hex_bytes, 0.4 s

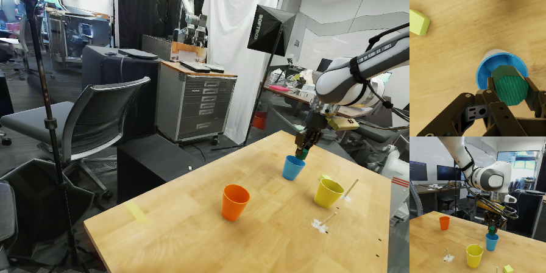R 445 321 665, -1 100 0, -89 -1 -46, 38. Camera 452, 8 44 89, 98 -19 0

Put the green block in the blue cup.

7F67FF7FF800800800FFF
